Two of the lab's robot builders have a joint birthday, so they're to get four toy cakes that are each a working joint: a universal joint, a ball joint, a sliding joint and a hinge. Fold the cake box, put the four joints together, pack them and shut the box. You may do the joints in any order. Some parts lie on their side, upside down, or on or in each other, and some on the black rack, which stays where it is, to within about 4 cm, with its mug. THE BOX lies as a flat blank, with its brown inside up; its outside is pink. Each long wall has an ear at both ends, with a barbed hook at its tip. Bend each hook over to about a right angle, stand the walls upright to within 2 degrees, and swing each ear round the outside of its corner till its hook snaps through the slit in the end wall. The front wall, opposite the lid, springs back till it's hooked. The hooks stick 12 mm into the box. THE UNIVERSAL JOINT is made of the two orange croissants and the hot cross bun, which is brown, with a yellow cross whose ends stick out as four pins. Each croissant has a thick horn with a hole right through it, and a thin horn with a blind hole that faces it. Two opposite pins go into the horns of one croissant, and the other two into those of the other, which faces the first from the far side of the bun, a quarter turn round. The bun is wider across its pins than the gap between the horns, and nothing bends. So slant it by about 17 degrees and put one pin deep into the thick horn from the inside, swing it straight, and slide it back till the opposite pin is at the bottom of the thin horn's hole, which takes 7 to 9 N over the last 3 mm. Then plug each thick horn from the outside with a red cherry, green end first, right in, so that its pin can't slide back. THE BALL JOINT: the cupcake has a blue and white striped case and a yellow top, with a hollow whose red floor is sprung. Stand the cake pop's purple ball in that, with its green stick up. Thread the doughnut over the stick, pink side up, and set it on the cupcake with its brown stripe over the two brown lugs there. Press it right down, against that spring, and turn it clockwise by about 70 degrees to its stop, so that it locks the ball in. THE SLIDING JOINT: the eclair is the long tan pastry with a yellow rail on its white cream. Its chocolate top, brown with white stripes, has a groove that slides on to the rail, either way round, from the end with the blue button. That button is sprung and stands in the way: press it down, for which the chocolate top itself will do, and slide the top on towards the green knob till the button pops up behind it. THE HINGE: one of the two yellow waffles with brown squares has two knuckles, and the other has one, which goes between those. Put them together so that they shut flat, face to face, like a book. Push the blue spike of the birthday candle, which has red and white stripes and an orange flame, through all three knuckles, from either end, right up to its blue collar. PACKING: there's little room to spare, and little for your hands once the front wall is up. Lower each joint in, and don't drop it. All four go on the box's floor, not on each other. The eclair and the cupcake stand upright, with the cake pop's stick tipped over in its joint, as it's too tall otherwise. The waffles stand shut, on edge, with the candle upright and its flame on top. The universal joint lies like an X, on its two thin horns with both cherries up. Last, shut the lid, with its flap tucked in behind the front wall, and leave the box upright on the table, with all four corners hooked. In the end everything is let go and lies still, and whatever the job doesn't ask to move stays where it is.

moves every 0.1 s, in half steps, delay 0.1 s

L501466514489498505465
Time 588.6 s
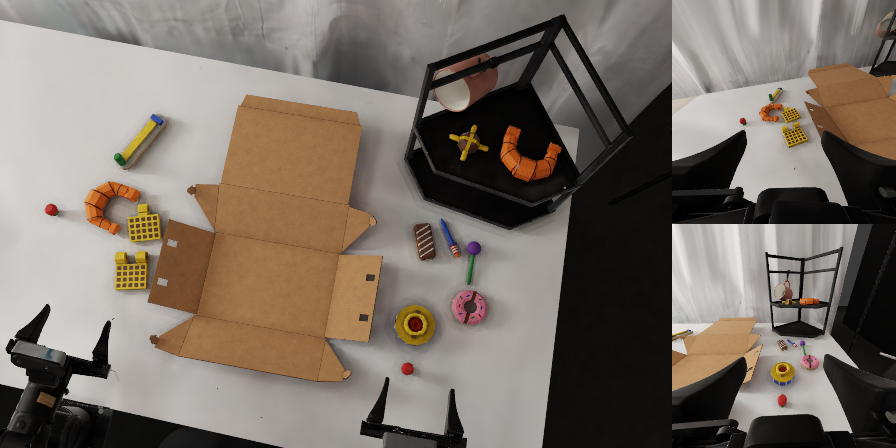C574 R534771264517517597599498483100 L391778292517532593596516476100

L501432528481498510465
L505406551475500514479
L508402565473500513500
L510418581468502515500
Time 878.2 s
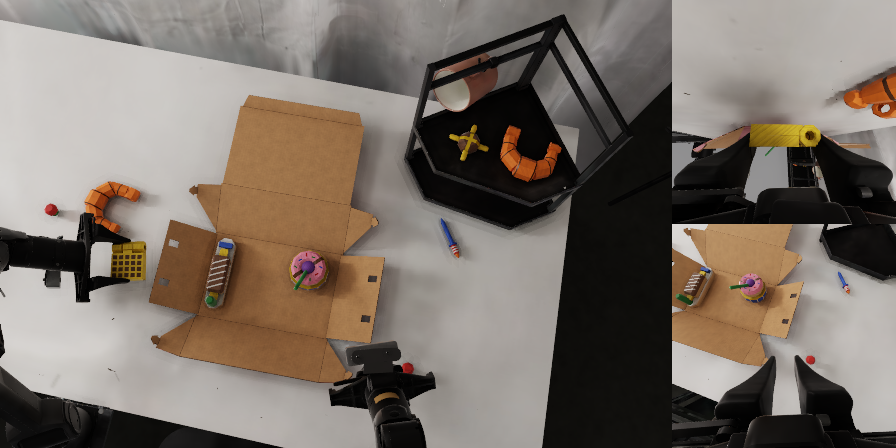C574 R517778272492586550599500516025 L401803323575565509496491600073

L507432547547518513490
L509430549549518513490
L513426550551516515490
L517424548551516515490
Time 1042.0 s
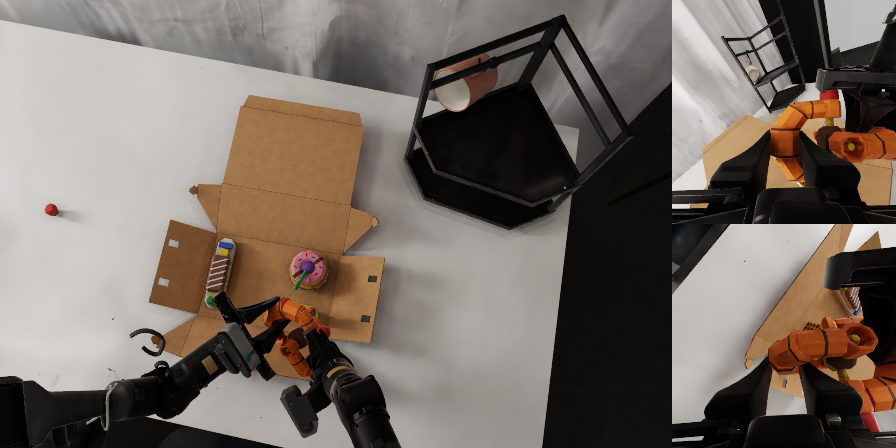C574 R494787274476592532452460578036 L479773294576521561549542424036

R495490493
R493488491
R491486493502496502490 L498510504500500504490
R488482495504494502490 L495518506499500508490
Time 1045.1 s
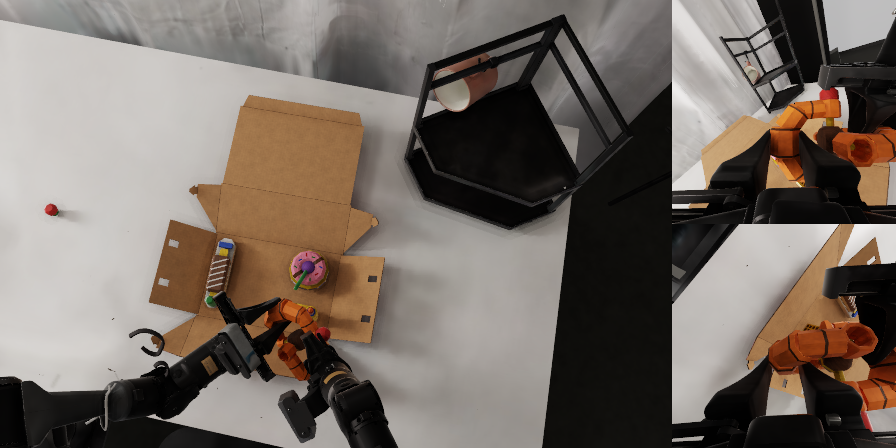C574 R493786272476591533451459577036 L479773294577522560548542423036

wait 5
R498496498500500500490
R497494494
R492490495502500502490 L498508502500498502490
R488486497504498502490 L495516506500498504490
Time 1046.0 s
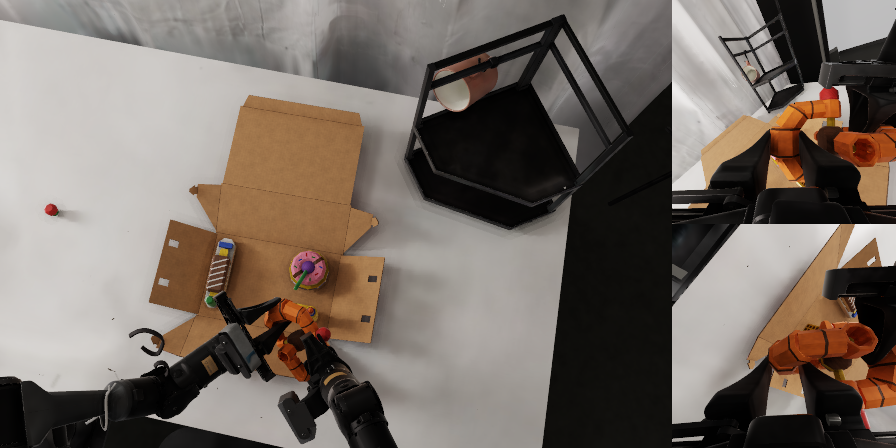C574 R494786272476591533452459578036 L479773294577522560548542423036

R484484498506496505490 L493526507499498508490
R480480500508492505490 L491534509499496512490
R480480502507492507490 L491532509497496510490
R482482502505492507490 L491532509497496510490
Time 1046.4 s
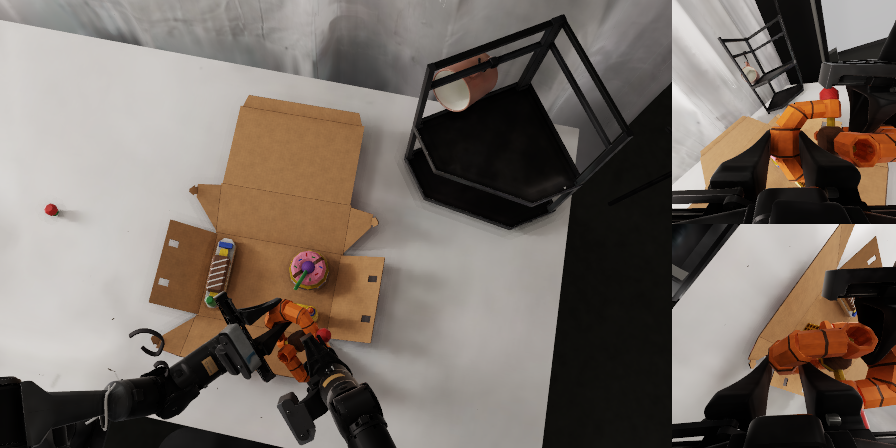C574 R494786272477591533452460578036 L479773294577522560547542423036

R482482502505492507490 L491532509497496510490
R482482502505492507490 L491530509497496510490
R482482502505494507490 L491530509497496510490
R480482502505494507490 L491532509497496510490
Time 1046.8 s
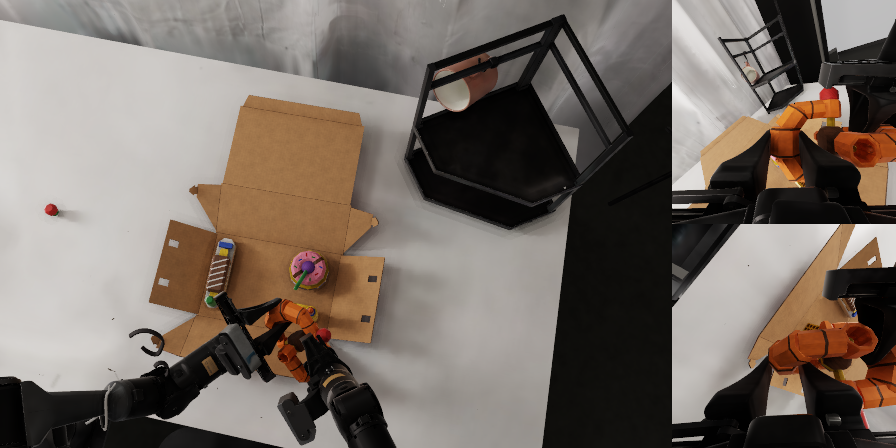C574 R494786272477591533451460577036 L479773294577522560547542423036

R480482500505494507490 L491532509497496510490
R480482500505494507490 L491530509497496510490
R480482502505494507490 L491532509497496510490
R480482502505494507490 L491532509497496510490
R480482502505494507490 L491532509497496510490
R480482502505494507490 L491532509497496510490
R482482502505494507490 L491532509497496510490
R482482500505494507490 L493530509499496510490
R486486501504496504490 L493528507499496510490
R490490501 L495520506499498506490
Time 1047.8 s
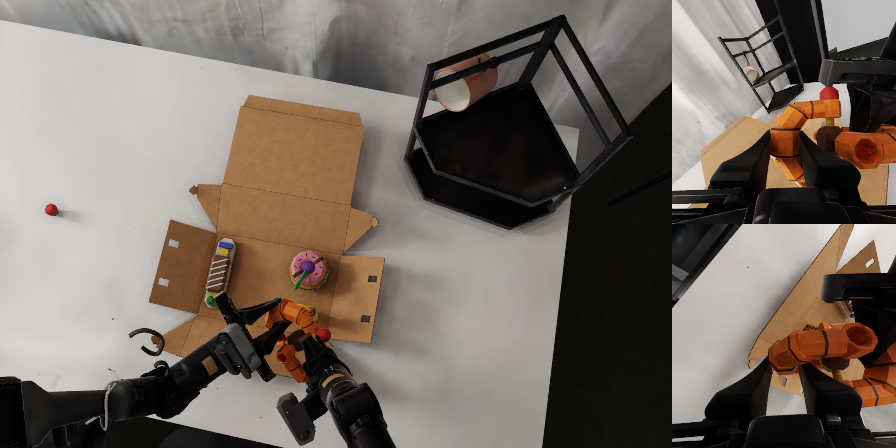C574 R493785272476591533451459577035 L479773294577522560548542423036

R492494501502498502490 L496514504
R494496501 L498510504500498502490
R496498500500500502490 L498506502
R500502500498502500490 L500500502500500498490
R502504500 L500494500
L500496500
hold
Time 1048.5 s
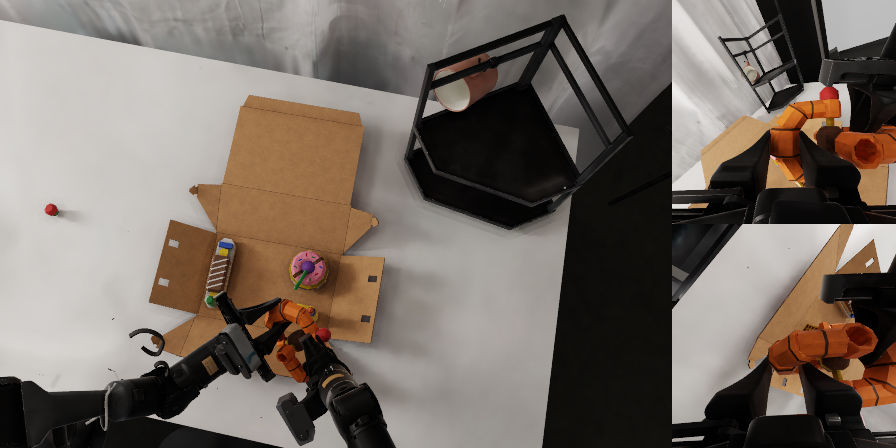C574 R493785272476591533451459577035 L479773294577522560548542423036

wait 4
L500498500500500498514
L500498500502500498513
L500498500502500498511
R506502503 L502496498
R506502503 L502496496
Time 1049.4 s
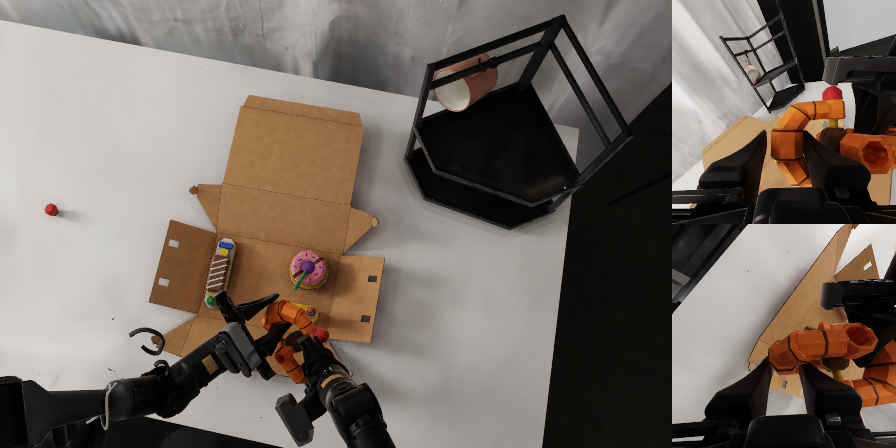C574 R492785271475591533451459577035 L479773295576522560548542423048

R506502503 L502496496
R506502503 L484492480
R506502503 L463486464
R506502503 L446482455
R506502503 L441478450
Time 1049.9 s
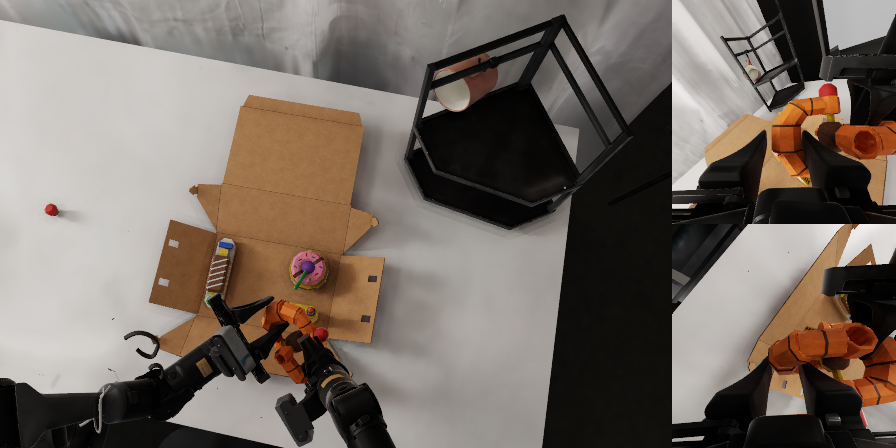C574 R492785271475591533451459577035 L474772291576523560548543423048

R506502503 L445472442499504494500
R506502503 L448466435497508492500
R504502502 L464472482483502488500
R504502500 L475482534471494487500
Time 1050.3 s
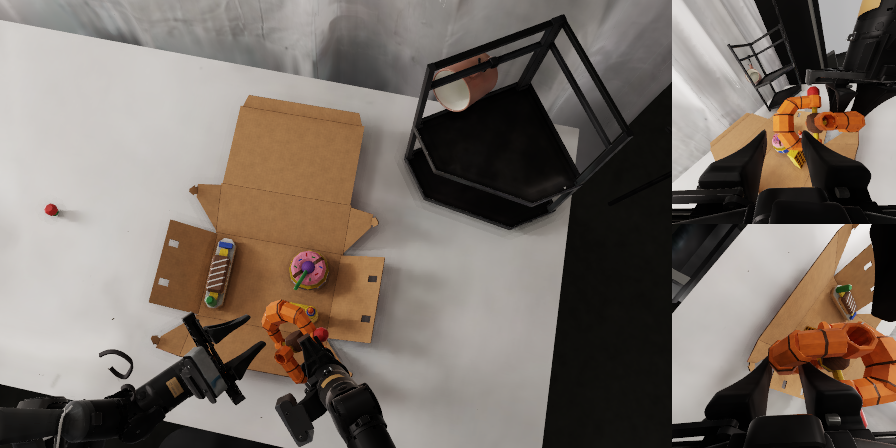C574 R492785271475591533451459577035 L466767284578521559548540422048

R504502500 L479498566467486491500
L483502571469484493500
R504502500 L483502573474484495500
L492500545482490496500
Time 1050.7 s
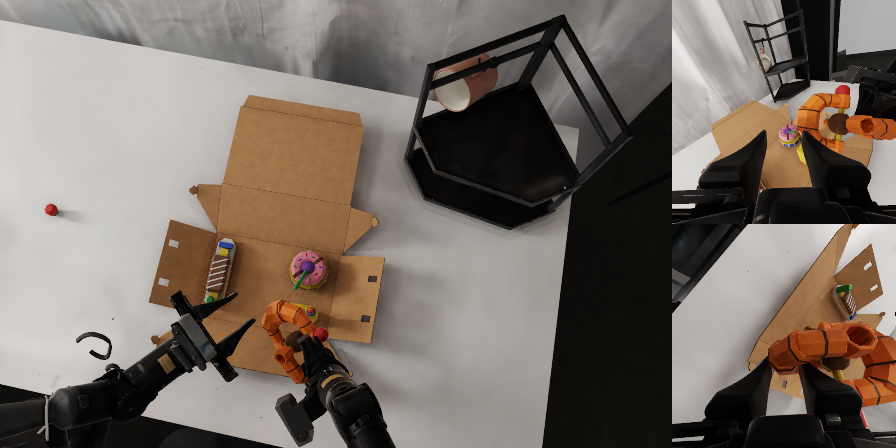C574 R492785271475591533451459577035 L462768297571529563559524423048

L486504545484490498500
L479510552484486500505
L470514565480482500505
L479510546484488500500
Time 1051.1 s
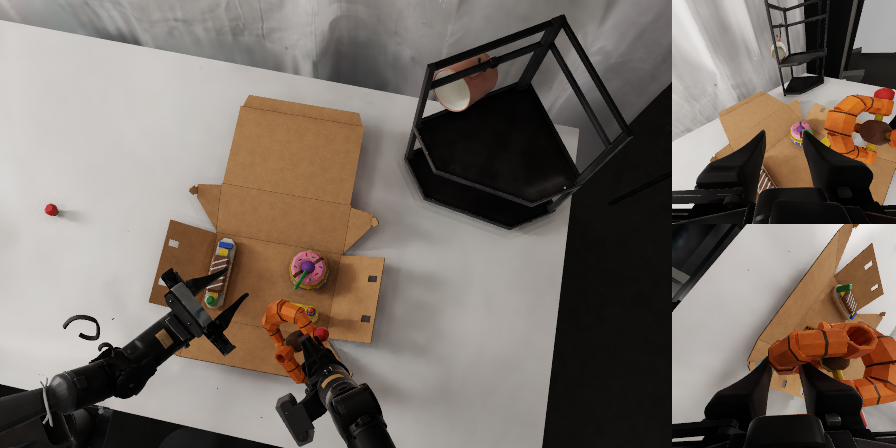C574 R493785271475591533451459577036 L457769307565535568566518427052

L475512546486488501500
L467512549486484501500
L458514560482480500500
L470510543486486499500
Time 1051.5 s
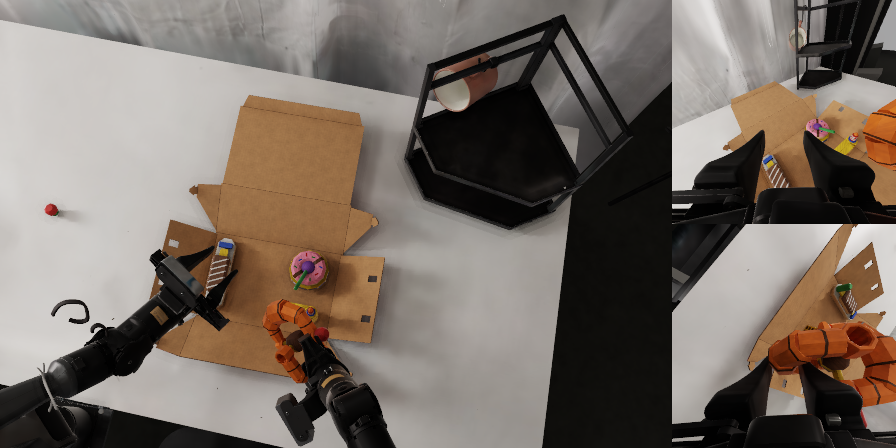C574 R493785271475591533451459577036 L451771317557541571574512434052

L466512541486486501500
L458514544486484501500
L447516551484480500500
L462512537488486501500
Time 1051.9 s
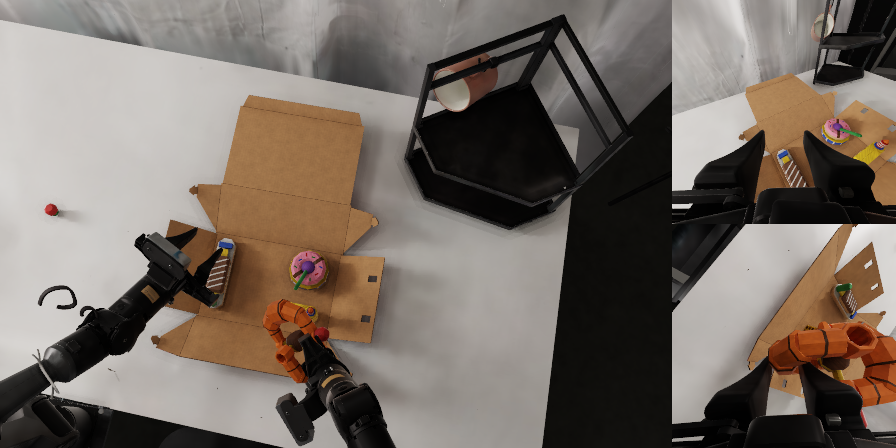C574 R493785271475591533451459577036 L443774326549547574581508441052

L460510534488486501500
L450512537486482501500
L439514544484478500500
L455512532488484499500
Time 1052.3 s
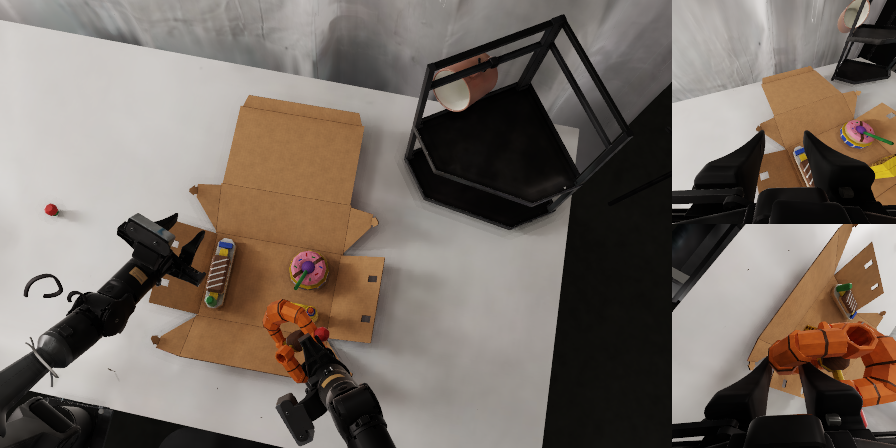C574 R493785271475591533451459577036 L433776333540553575587505450052

L453512528488484499500
L445514529486480499500
L432514534484478500500
L452510523488484501500
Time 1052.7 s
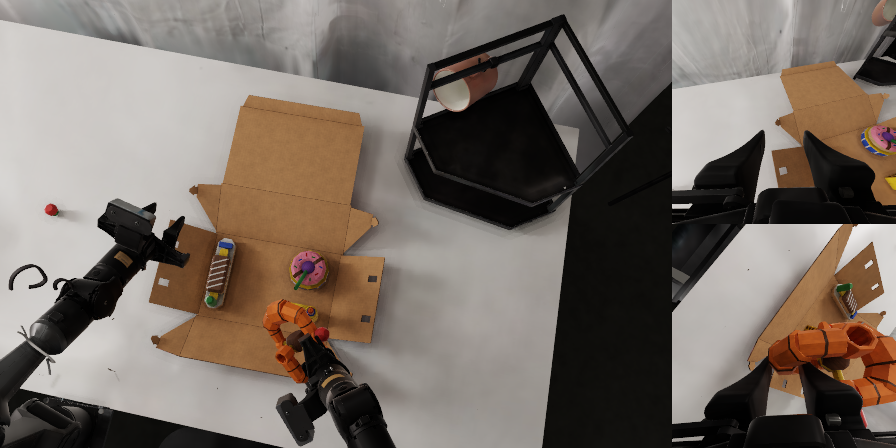C574 R493785271475591533451459577036 L423778339531558576592502461052

L450512519488484499500
L440514520488480499500
L429516523484476500500
L448512517488482501500
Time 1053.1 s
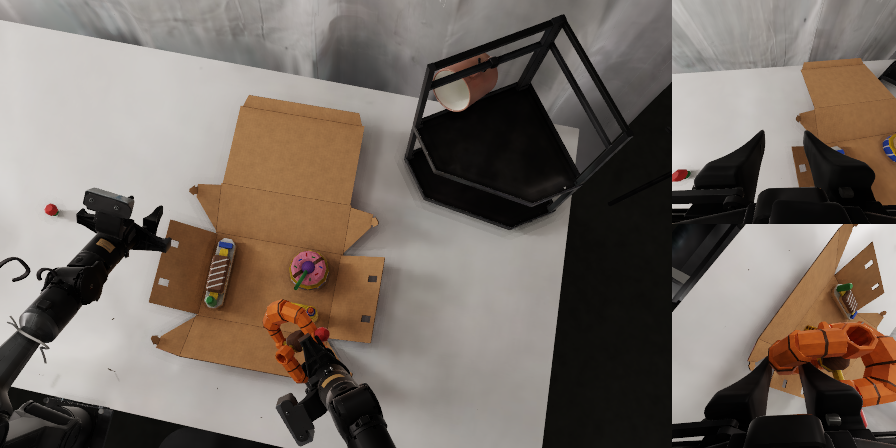C574 R493785271475591533451459577036 L412780343522563575596499472052

L447512513488482501500
L437514512488478501500
L424516513484474500500
L445512509488482499500
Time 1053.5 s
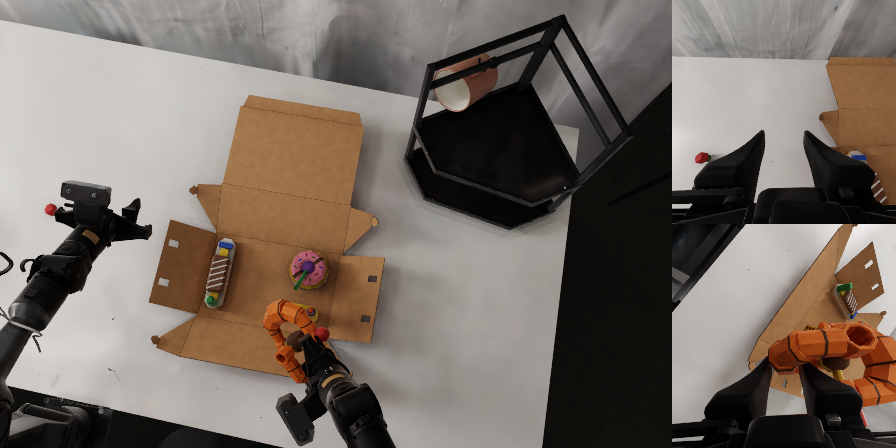C574 R493785271475591533451459577036 L401782345512568572599499484052

L443512505488482499500
L436514502488480501500
L423518503486476499500
L446512501488482499500
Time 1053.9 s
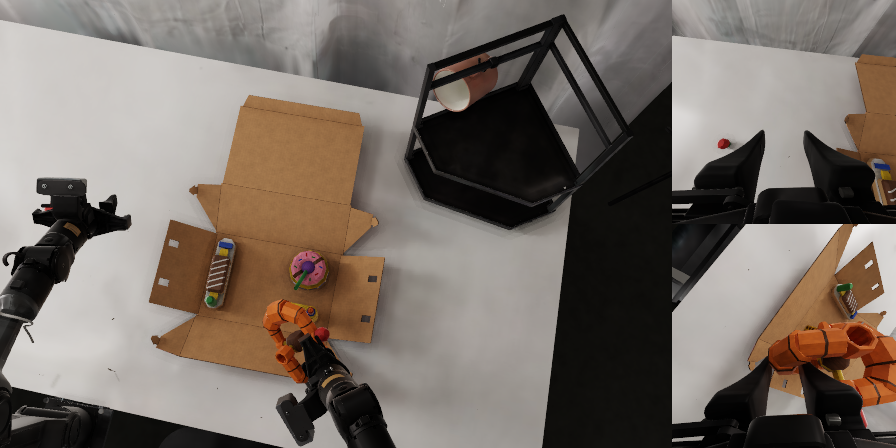C574 R493785271475591533451459577036 L389785346503573568600498497052

L444514497488482499500
L436516494486480499500
L424520493484474498500
L446514495488482499500
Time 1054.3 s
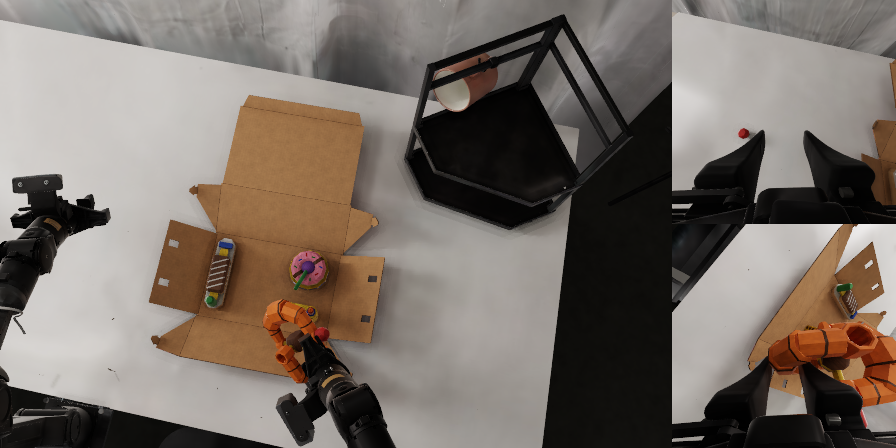C574 R493785271475591533451459577036 L378787346496578563599497510052

L449518491488482499500
L443522486486482501500
L439524484486480499500
L451520487488482499500
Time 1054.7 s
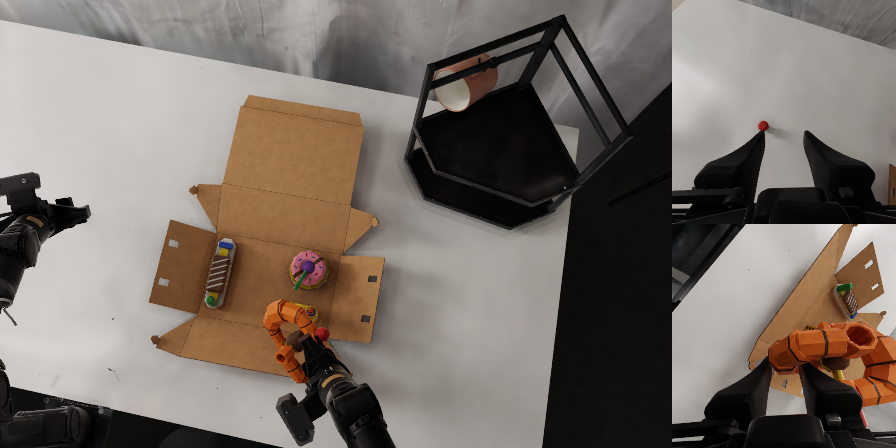C574 R493785271475591533451459577036 L367791344489582556598498521052

L469524493490488499500
L480528500492492499500
L486530503492496499500
L490524503494498499500
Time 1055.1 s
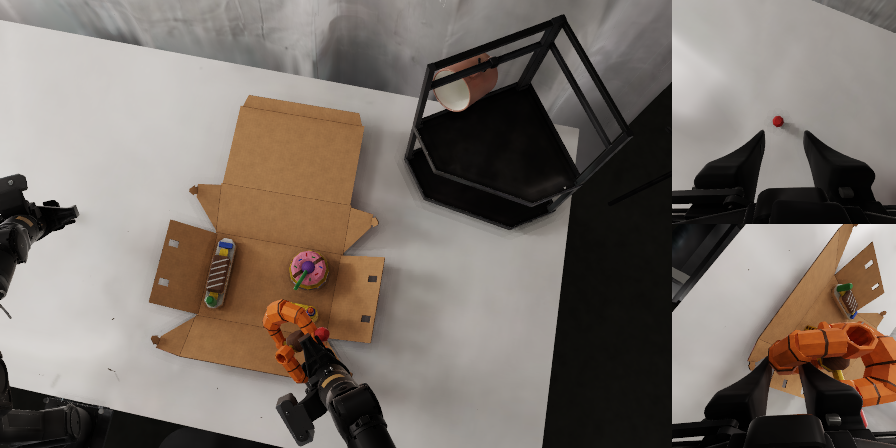C574 R493785271475591533451459577036 L362796343487585551596499527052

L493518505
L495514506498498500500
L495512508
L495510510
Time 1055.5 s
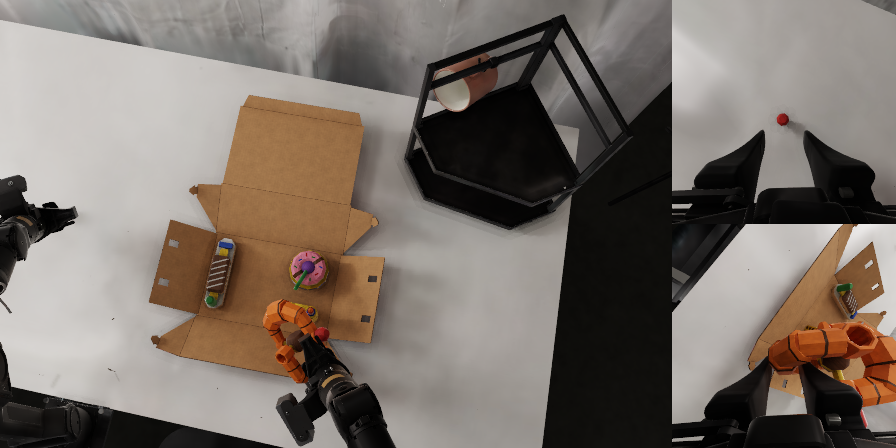C574 R493785271475591533451459577036 L361799342486587548596499529052

L495510510500498500500
L497506508
L501500508
L501498506
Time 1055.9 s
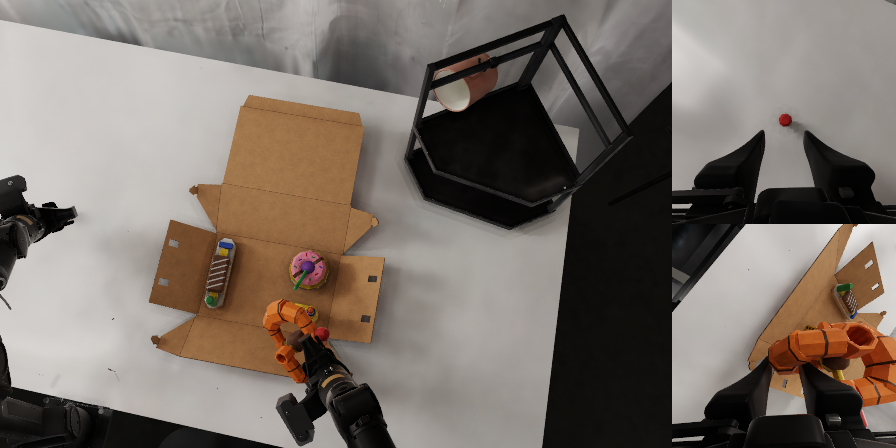C574 R493785271475591533451459577036 L360801343486587547595499530052

L503496506
L503496506
L503496506
L503496506
L504496504
L504496504
L504496504
L504496504
L504496504
L504496504
L504498504
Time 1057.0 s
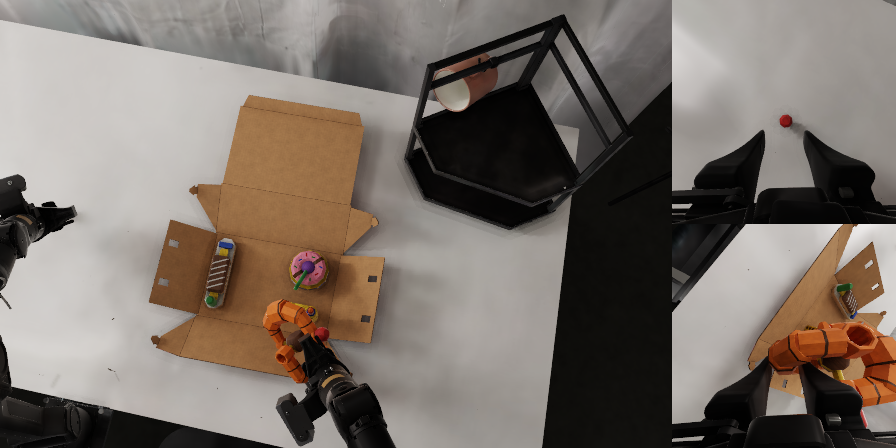C574 R493785271475591533451459577036 L359801343486587547595499530052

hold
hold
hold
L503516510500492500500
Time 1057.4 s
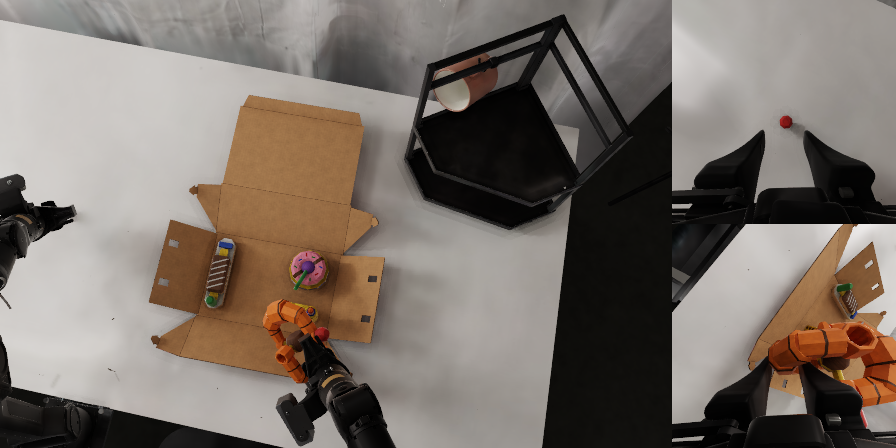C574 R493785271475591533451459577036 L359801343486587548595499530052

L502532518500484500500
L502540520500478500500
L500534518500480500500
L498526516500488500500
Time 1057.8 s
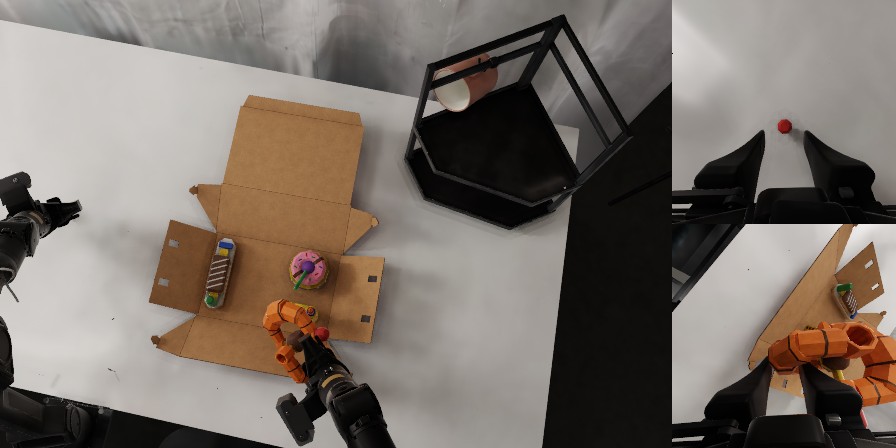C574 R493785271475591533451459577036 L360806346481587546592500540052

L497520514
L495518510
L497512506
L498512504
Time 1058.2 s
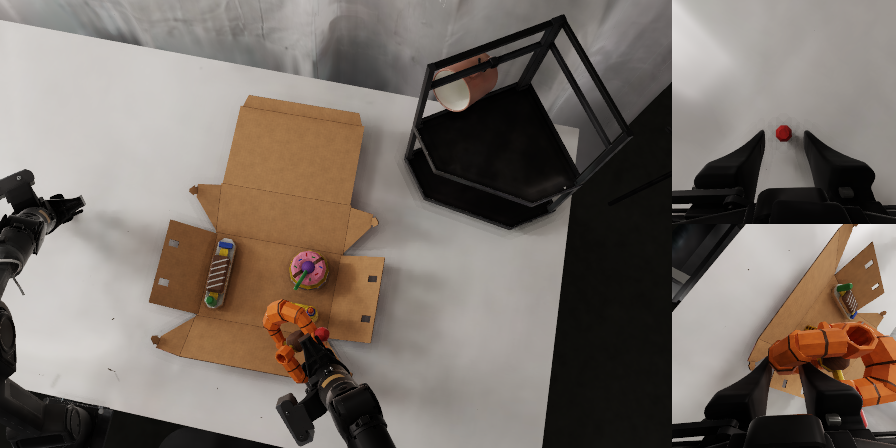C574 R493785271475591533451459577036 L359809348480587545591500541052

L495514506
L495516508
L495514506
L498508504
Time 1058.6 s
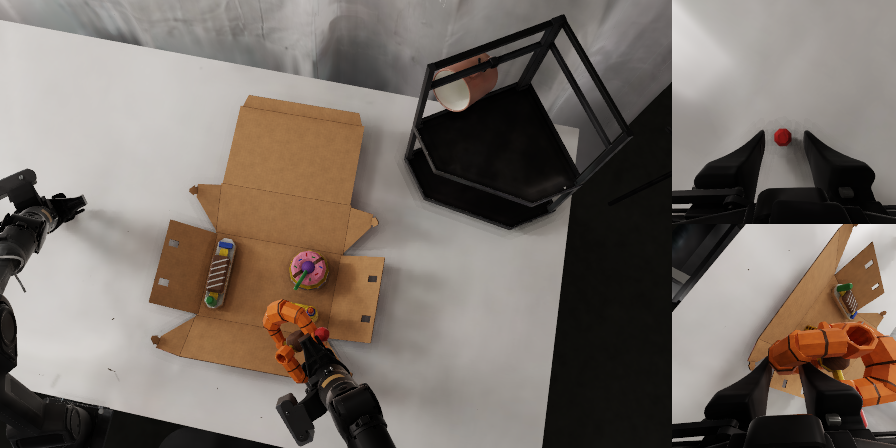C574 R493785271475591533451459577036 L359811349480587545591500541052

L498504500
hold
hold
hold
L498502498500500500460
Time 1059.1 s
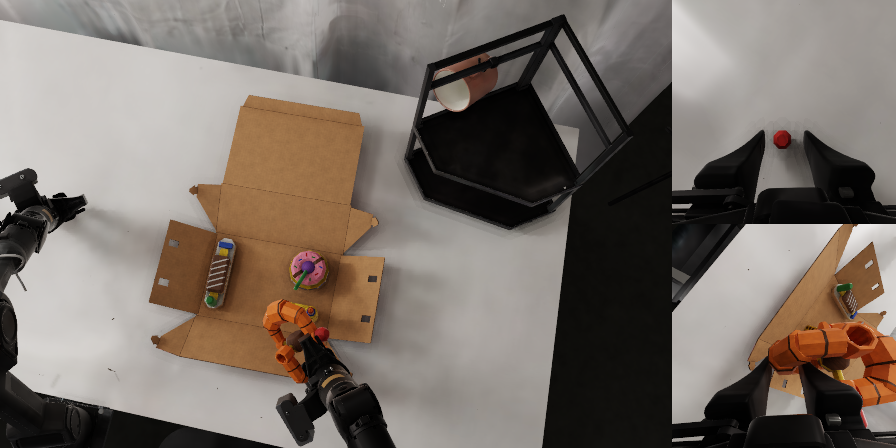C574 R493785271475591533451459577036 L359811350480587546591500541052

L498502498500500500460
L498502498500500500462
L498502496498500500480
L498504496498500500480
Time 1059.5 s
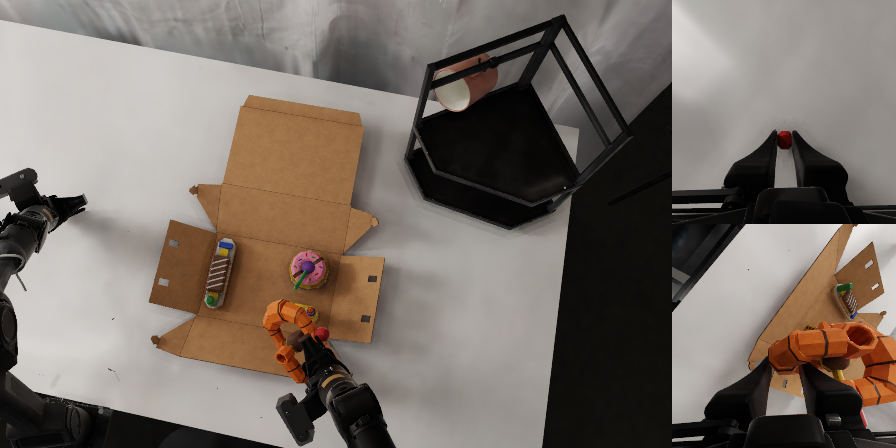C574 R493785271475591533451459577036 L359811350480586546591499541021

L498504496498500500480
L498502496
L498502496
L498502496
L498502496
L498502496
L498502496
L498502496
L498502496
L498502496
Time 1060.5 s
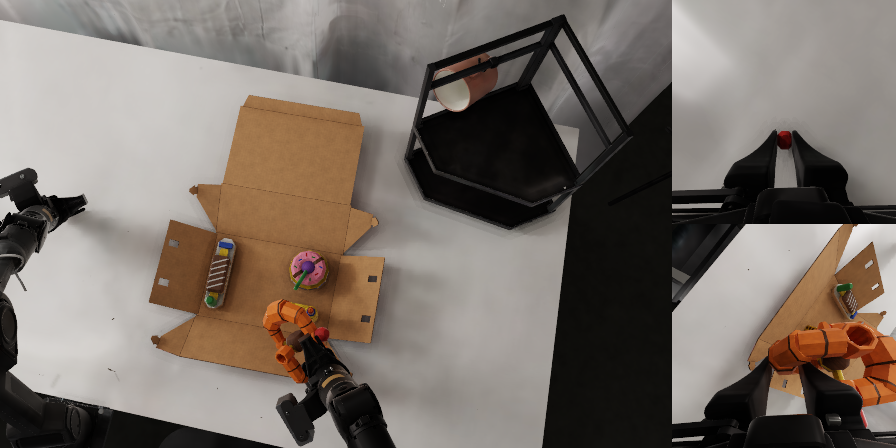C574 R493785271475591533451459577036 L359811350480586546591499540021

L498502496
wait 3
R510500519503500488490 L498474498
R518500538508498479490 L498444496
R523496552511498471490 L523432508506510503490
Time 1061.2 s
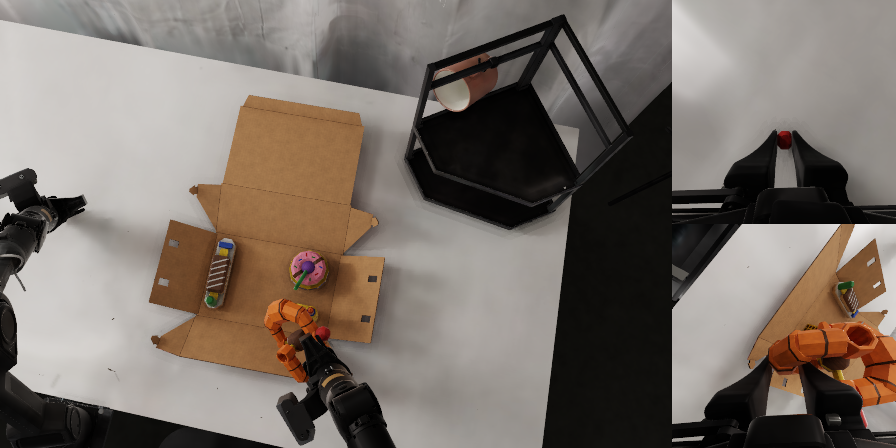C574 R495786273480592534450461577036 L359810348480588543591501541021

R524492559513496469490 L552426527516522504490
R514492542510496479490 L546446527516520504490
R512492541510496481490 L560454528516524504490
R510490543512496479490 L569456531520530504490
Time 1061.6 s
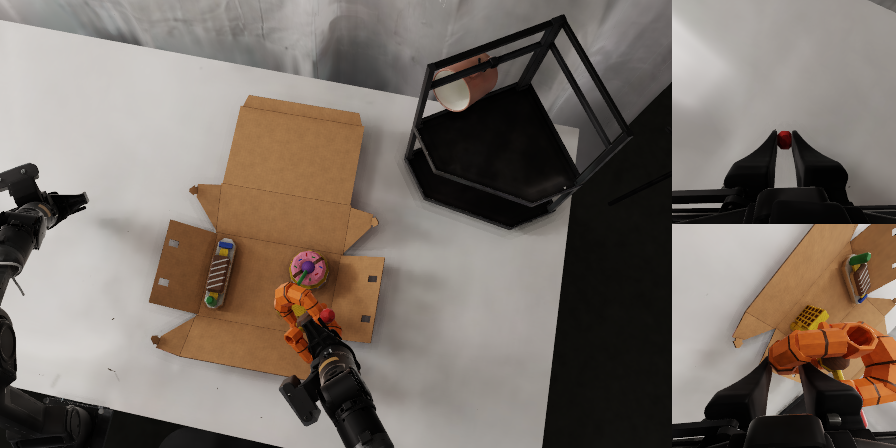C574 R498785281492592539443464574036 L364802350483586549594500533021

R508488541512496481490 L566458528520528504490
R503490528507498487490 L576458527522530504490
R499494514503498494490 L582456524522532504490
R495496506 L574460519520530504490
